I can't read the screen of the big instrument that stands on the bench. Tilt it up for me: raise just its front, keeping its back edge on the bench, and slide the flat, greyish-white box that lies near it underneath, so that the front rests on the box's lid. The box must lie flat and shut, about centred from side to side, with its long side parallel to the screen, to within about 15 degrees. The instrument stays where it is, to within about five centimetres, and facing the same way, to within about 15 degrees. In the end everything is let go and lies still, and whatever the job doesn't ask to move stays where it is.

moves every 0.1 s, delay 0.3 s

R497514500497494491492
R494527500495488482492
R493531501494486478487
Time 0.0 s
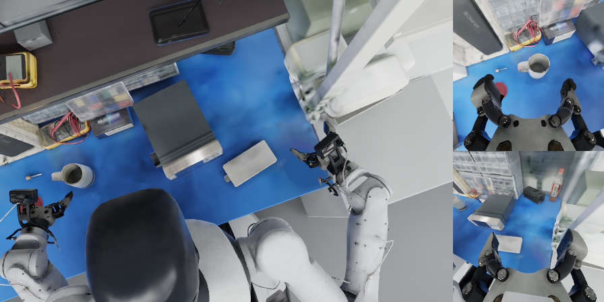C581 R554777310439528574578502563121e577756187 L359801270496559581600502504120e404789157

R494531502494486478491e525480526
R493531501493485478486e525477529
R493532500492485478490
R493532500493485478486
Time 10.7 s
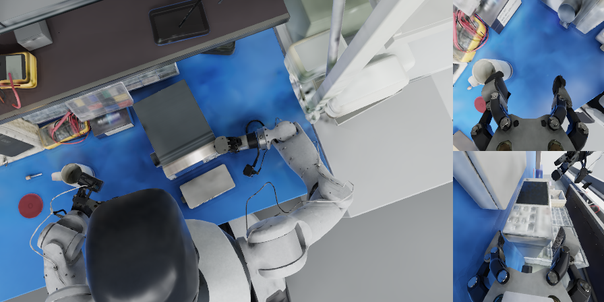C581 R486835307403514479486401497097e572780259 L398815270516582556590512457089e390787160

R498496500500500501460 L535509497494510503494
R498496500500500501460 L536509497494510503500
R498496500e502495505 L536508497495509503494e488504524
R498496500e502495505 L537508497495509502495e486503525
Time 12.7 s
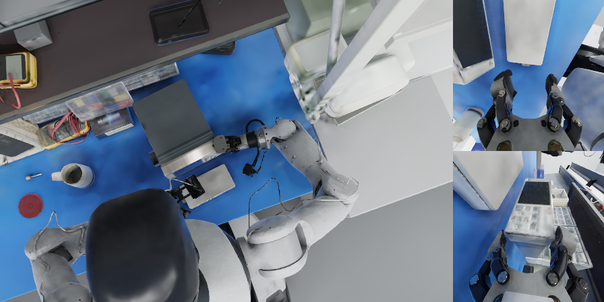C581 R485831307404516479484401502093e575775262 L462830260518597516555504416063e375778227

R499490503497500499490 L531507496498503502500e527491530
R499493502 L522505499500504501500
R499493502498500499490 L520506497499503501500
R499492502 L523506497498502502500e523492519
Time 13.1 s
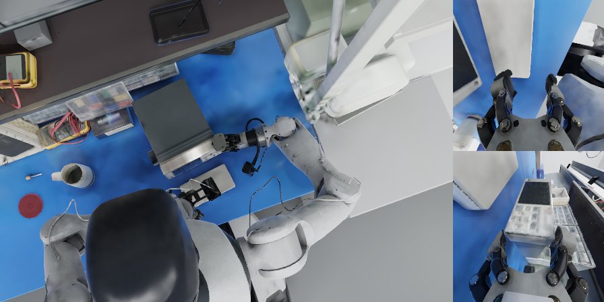C581 R485828308404516478482402506093e576774262 L474833258518598512550502413063e385777236

R500493502498500499490 L524505496498502501500e522488521
R500494502 L516504501500502501500
R500495502499500499490 L513504499
R501496502 L513503498499502501500e513489513
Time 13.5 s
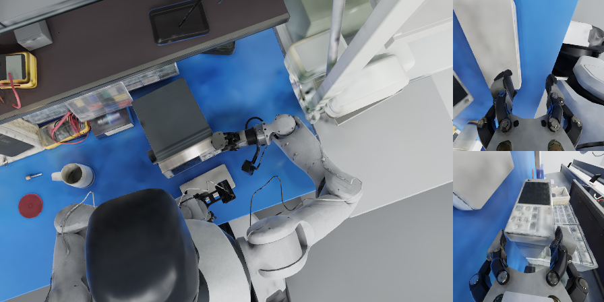C581 R485826308404517477480402509093e577773263 L483835256517598509547500412063e393775243

R501497502 L511503498e512485516
R501497501499500500490 L507502503
R501497501 L505502501
R501497501 L505502499e507487511
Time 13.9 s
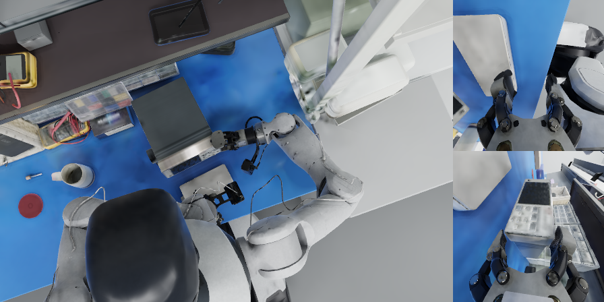C581 R484825308404518477480403510093e577772263 L488836255517598507545499411063e398773247

R501497501e503494503 L505502499e507484513
R501498501e503494503 L501501503
R501497501499500499490
R502495501 Le503488508
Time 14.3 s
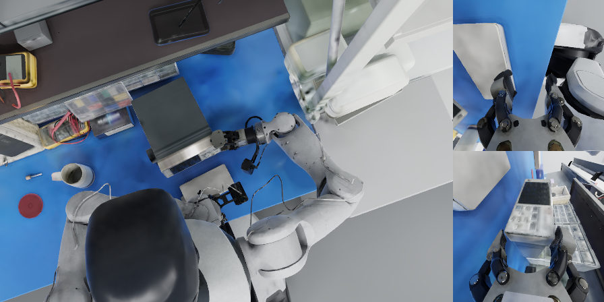C581 R484824309404517477480403511093e577771263 L491837255516598507545499411063e401768251

R502496501 Le502488508
R502498500 L499500503
hold
hold
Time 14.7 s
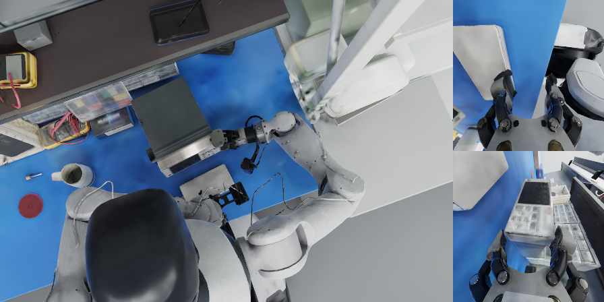C581 R484823309404518477479403512093e578770264 L491837256516598508545500410063e402765253

hold
hold
hold
hold
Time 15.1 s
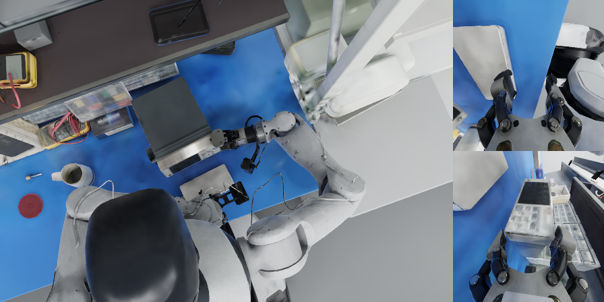C581 R484823309404518477479403512093e578770264 L491837255516598508545500410063e403764253

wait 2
L498509498
L497518497
L495519498
L495515500
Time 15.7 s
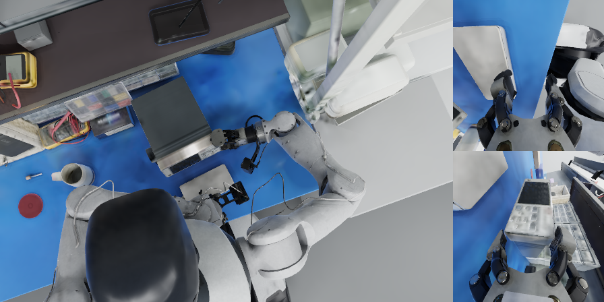C581 R484823309404518477479403512093e578770264 L491838256516598508545500411063e403765253

L494509505e498496502
L493506507e497493504
L490502514
L488501517
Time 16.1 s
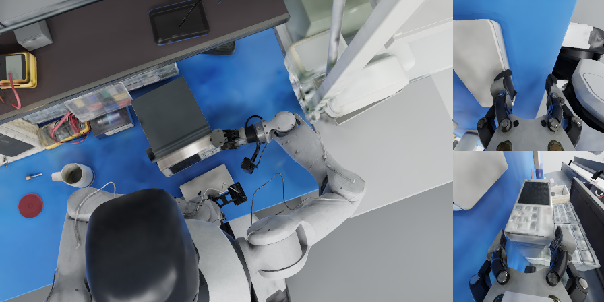C581 R484823309404518477479403512093e578770264 L490844255516598507545499411063e401766252

L484501524
L485500524
L486500524
L486500524
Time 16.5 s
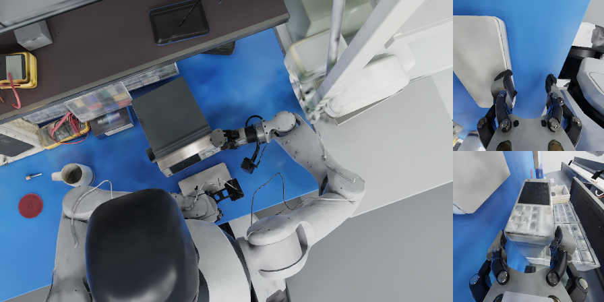C581 R484823309404518477479403512093e578770264 L486845261516598507544500410062e399763253

L486500523
L487499520
L490499517
L490500517
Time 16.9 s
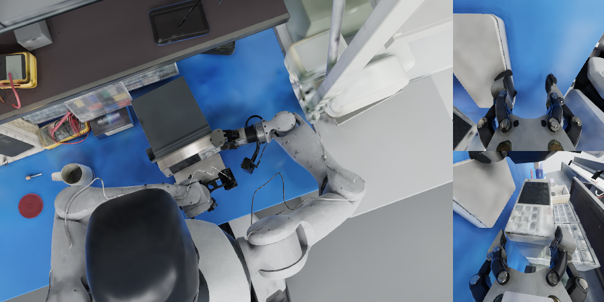C581 R484823309404518477479403512093e578770264 L481845269516598507544500410062e395761254

L491500514
L493499513
L495499508
L497500505
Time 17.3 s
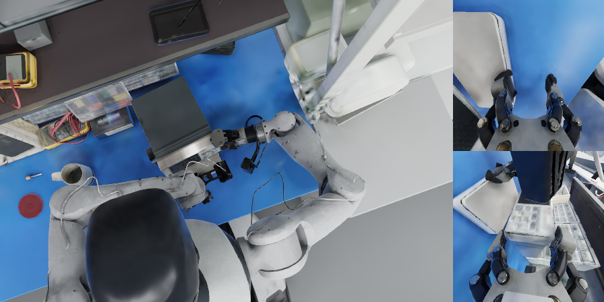C581 R484823309404518477479403512093e578770264 L478845275516598507544500410062e393760254

L498500502
L498500502
L498500502
L499500502
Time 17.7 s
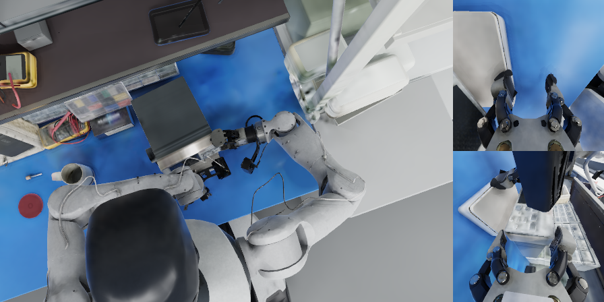C581 R484823309404518477479403512093e578770264 L477845277516598508544500410062e393760254

L499500502
L499500502
R502502499 L501497496
R502503499 L504494491
R502505498501500501490 L504487487
R502506497502500501490 L501482486
R502507497 L497477487
R502506497501500500490 L494474487
R502506497501500500490 L487476486501498498500
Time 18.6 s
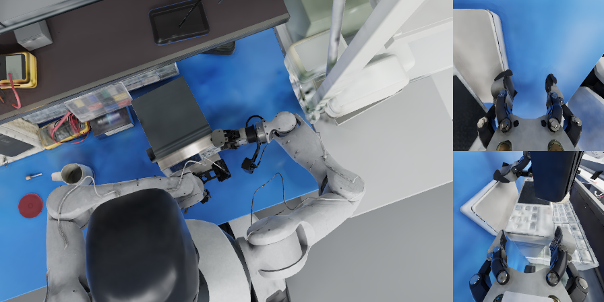C581 R485824309404517478480403511092e578770264 L476840273515598508545500411062e391758254

R501506497501500500490 L482479485502496497500
R501505498501499500516 L475483482502495495515
R501504498500499500516 L472484481503494494515e459489480
R501504499500500500514 L469485481503493494521e458489475
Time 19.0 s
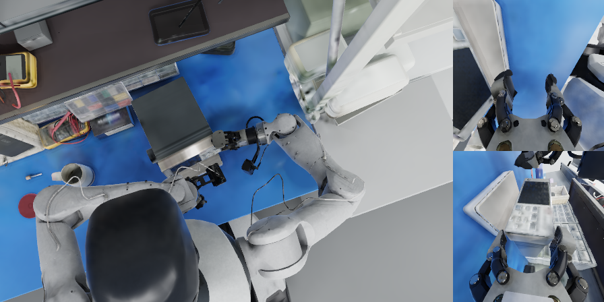C581 R485825308404517478481402509092e578771263 L471832268517598510548501412062e382754252

R502506499 L469486480503494495513
R504507499 L469486479503493495518
R506506498 L469486479503493494512
R512504500 L482492486501496496507
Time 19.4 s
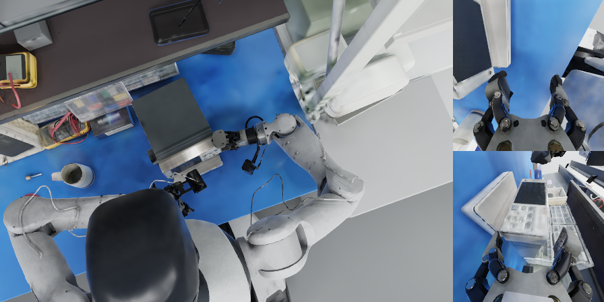C581 R485824309404515478483402507108e578771263 L458825263523596517557501418087e366751243

R518503502 L495498492
R524500504 L503500496
R526498504 L502500497
R530494506 L502500497
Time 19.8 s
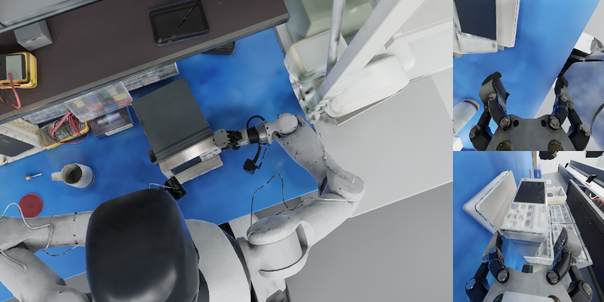C581 R488824309404515478483402508108e578770263 L449822258527594522562500422099e356748233

R532490506 L502500497
R534487507 L501500498
R535487507
R522495504
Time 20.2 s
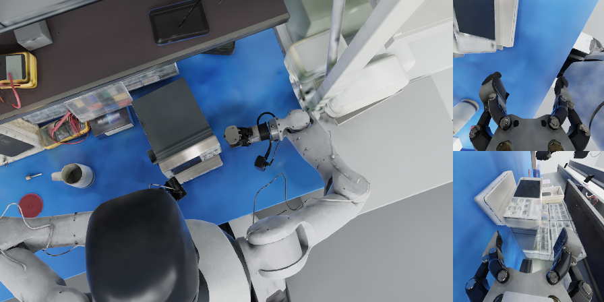C581 R498819312404515478483402508108e581766263 L450822258527594521562500422099e356748233

R509503500
R503506497
R503505497
R503505497
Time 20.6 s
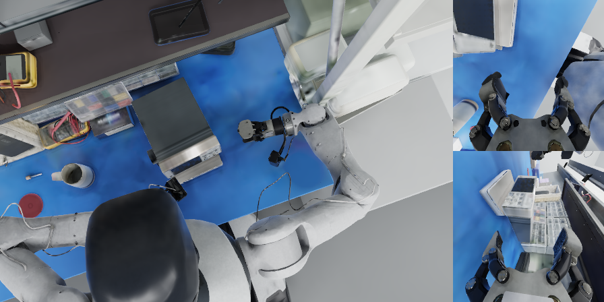C581 R506814314404515478483402507108e584762263 L450822258527594521562500422099e356748233

R503505497
R503504498
R502503499
R501502499
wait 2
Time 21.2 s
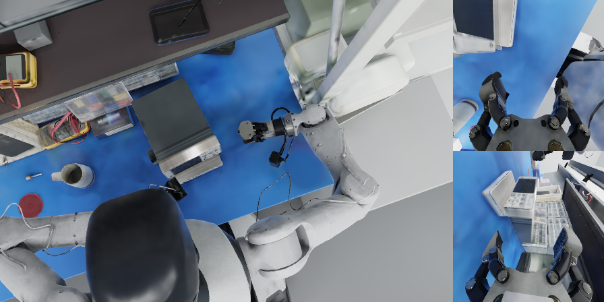C581 R507815314404516478482402508108e584762262 L450822257527594521562500422099e356748233

hold
hold
hold
hold
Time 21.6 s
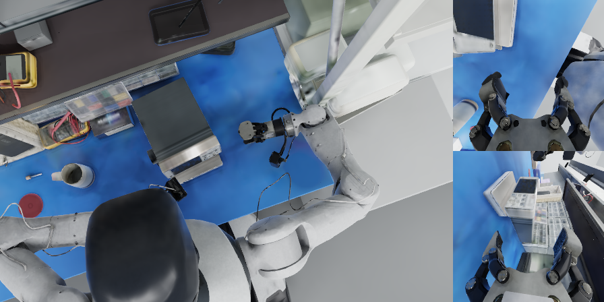C581 R507815313404516478482402508108e584762262 L450822257527594521562500422099e356748233

hold
hold
hold
hold
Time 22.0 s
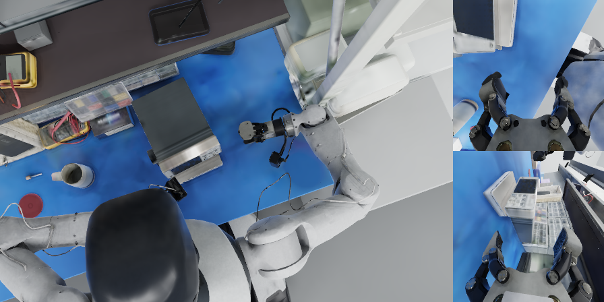C581 R507815313404516478482402508108e584762262 L450822257527594521562500422099e356748233

hold
hold
hold
hold
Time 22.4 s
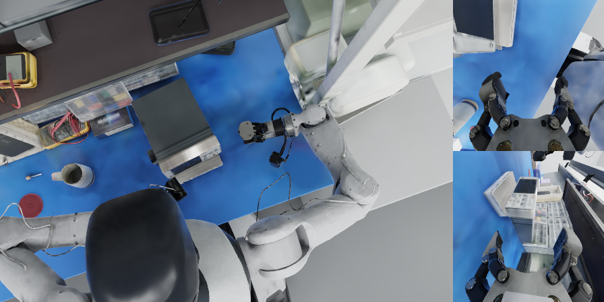C581 R507815313404516478482402508108e584762262 L450822257527594521562500422099e356748233

done
